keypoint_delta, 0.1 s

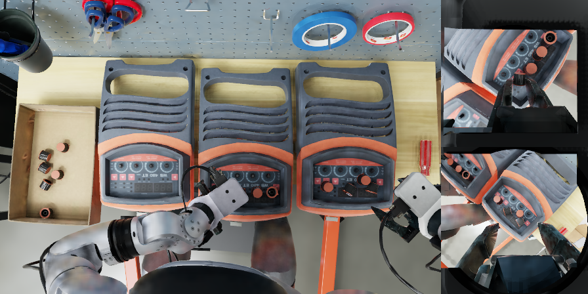R 298 697 -21, -37 85 37, 71 1 70, 69. L -7 759 -16, 38 85 37, 57 10 -82, 21. Camera 855, -2 99 10, 100 2 0

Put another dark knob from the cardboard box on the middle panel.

R500500500497500497503500503 L500500500505501492494499509
